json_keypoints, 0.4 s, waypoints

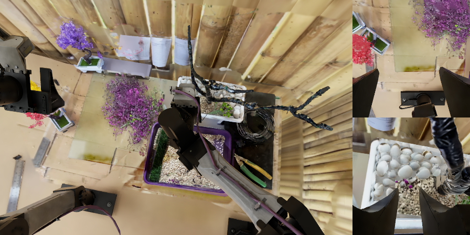R 395 -6 146, 95 -3 -32, 4 -97 23, 29. L 269 374 306, 53 0 -85, 2 -100 1, 87. Camera 150 1 763, 28 6 -96, 18 -98 -1
{"right": {"points": [281.9, -1.5, 184.5, 394.4, 18.3, 140.3, 396.5, -29.4, 151.4]}, "left": {"points": [205.6, 373.4, 407.5, 270.3, 320.0, 306.3, 267.7, 427.0, 304.9]}}

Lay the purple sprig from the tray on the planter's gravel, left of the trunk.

{"right": {"points": [265.1, -5.9, 190.9, 377.5, 13.2, 146.1, 379.4, -35.1, 157.8]}, "left": {"points": [176.2, 422.4, 375.8, 248.8, 363.5, 283.5, 253.9, 470.3, 281.3]}}
